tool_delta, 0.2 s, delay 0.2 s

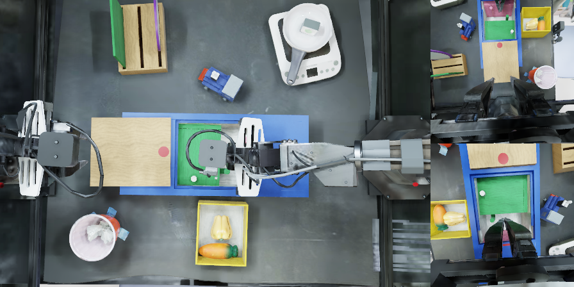R 34 737 16, -43 90 3, 6 0 100, 0. L -241 624 24, 48 88 0, -2 1 -100, 35. Camera 848, 1 100 6, 100 -1 0

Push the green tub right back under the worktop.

R486505544503500496500 L500500508500497500499
